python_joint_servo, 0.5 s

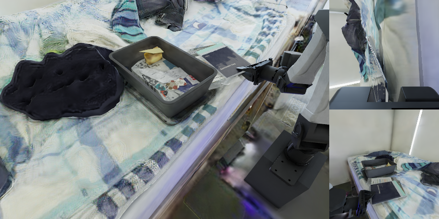R joints -51 116 29 64 -38 76, 341 -199 67, 94 -17 -30, -30 6 -95, 8. Camera 63 497 612, 47 -45 -76, -69 -73 0
arm.servo_j([-0.889, 2.017, 0.499, 1.123, -0.669, 1.325])
arm.gripper.move(0.008)

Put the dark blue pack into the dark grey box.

arm.servo_j([-0.840, 1.613, 0.628, 0.586, -0.603, 1.341])
arm.gripper.move(0.000)
